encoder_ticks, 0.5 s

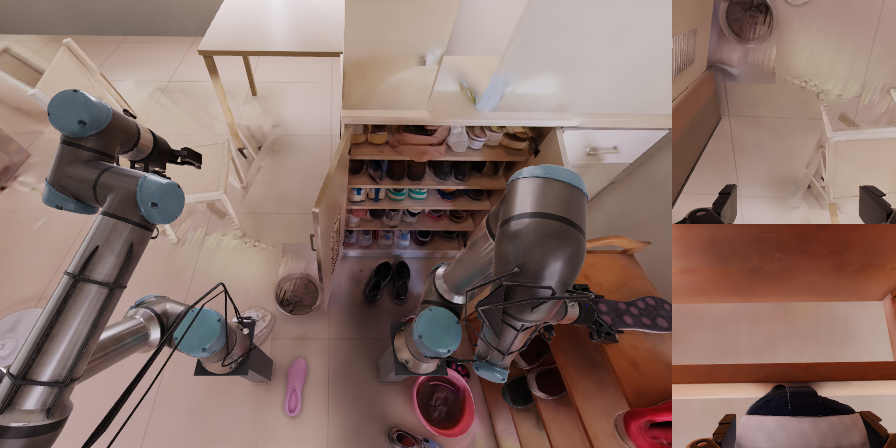R joints -27 -87 160 -232 -64 -10, 41 -772 487, 1 -94 -33, 100 1 -1, 87. L joints 73 -127 111 -103 -83 -17, 371 368 697, 50 -2 -87, -3 100 -3, 87. Camera -181 -34 1244, 56 -1 -83, 0 -100 1
1743,1063,3869,-591,1315,1935,87,2878,602,3315,871,1108,1858,87

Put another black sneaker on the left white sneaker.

1744,1065,3870,-593,1315,1939,46,2878,602,3315,871,1108,1858,87
